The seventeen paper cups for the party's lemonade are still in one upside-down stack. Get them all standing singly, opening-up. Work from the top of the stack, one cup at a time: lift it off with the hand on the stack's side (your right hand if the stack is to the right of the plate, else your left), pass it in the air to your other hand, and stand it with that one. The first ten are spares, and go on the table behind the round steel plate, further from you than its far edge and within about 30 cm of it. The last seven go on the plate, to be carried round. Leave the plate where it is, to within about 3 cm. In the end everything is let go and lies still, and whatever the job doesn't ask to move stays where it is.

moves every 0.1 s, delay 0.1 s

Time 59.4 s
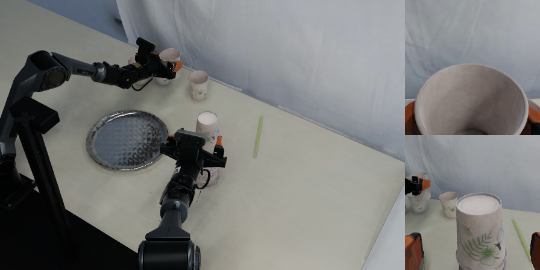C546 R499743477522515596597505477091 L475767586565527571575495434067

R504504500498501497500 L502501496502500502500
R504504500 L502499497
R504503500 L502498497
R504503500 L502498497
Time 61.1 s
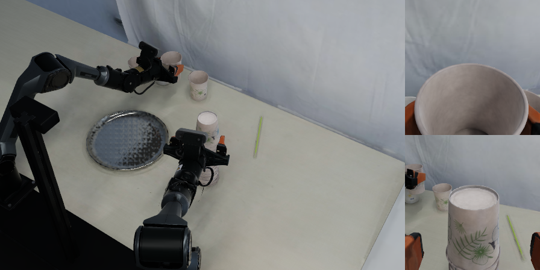C546 R501746482524519595597500476091 L476771586563526573576499435067

R506491533504499499500 L502540500
R506492534504499500500 L502538500500500502500
R505493529504499499491 L502531500
R504492523504500499491 L503524500
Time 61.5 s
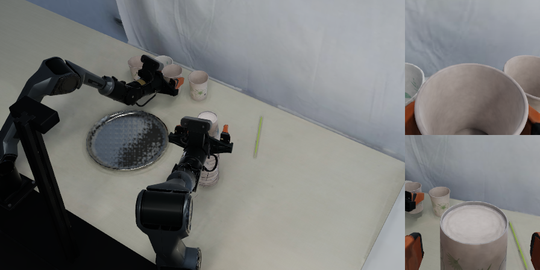C546 R504747492524520595597499476090 L476784586563528573576499435067

R502492514504499499485 L503512501
R501492509503499499489 L503504501
R500491505503499500472 L503500501501501499514
R499491505503500500476 L503500501501501500513
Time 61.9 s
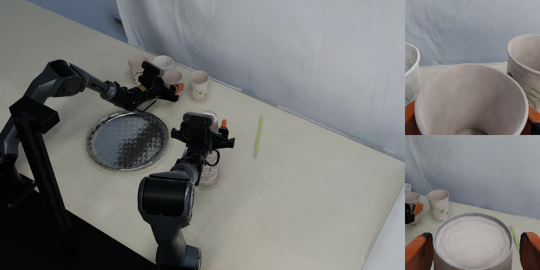C546 R505747496524519595597499476067 L476789586562529573576500435069

R499492504503500500489 L503500501501501500507
R499492504503500499493 L502500501
R499493503502500499493 L502500501
R499495502502500500493
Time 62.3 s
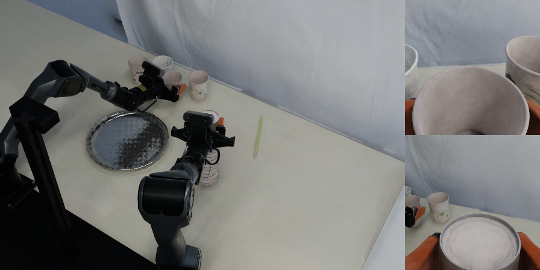C546 R505746496524518595597500476056 L476789586563528573576500435079

R499489501 L496499496
R499482500 L491497490
R499470500 L485494483499500500507
R499462498 L482490479499500500507
